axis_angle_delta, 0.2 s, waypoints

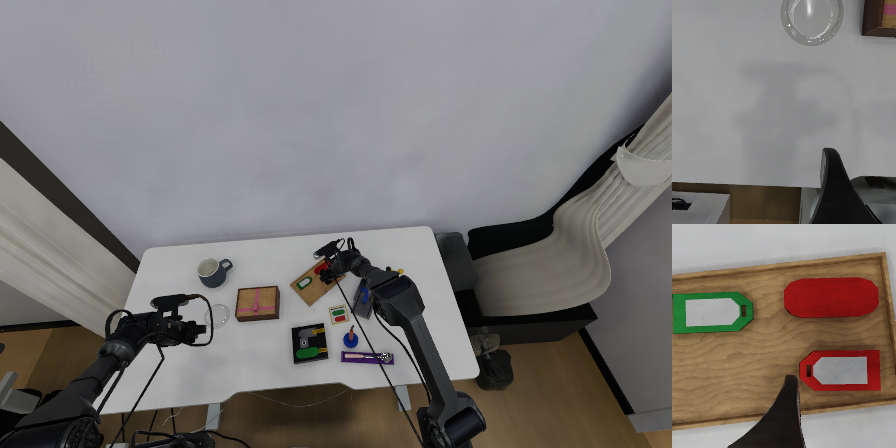R 515 -85 60, 33 21 -92, 54 -84 0, 72. L 268 324 231, 25 1 -97, 5 -100 0, 37. Camera -44 -66 1058, 61 -4 -79, -9 -100 -2

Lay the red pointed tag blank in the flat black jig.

right position: 0.4 0.4 -1.6; rotation: 0.40 -0.89 -0.22 0.3
left position: 0.1 0.0 0.1; rotation: 0.23 -0.64 -0.73 0.2; gripper: 3.7
